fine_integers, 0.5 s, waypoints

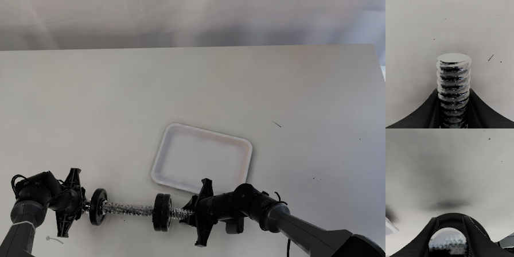R 268 63 50, 2 64 -76, -99 13 8, 24. L 300 341 55, 13 -3 -99, 99 -11 13, 25. Camera 68 32 953, 45 1 -89, -2 -100 -2
26757,6288,4989,-16765,19635,6949,2359,30046,34056,5486,22566,20188,1146,2468

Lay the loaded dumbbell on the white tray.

27413,7042,10949,-16331,18872,7150,0,32483,34848,10391,22123,19793,2706,0
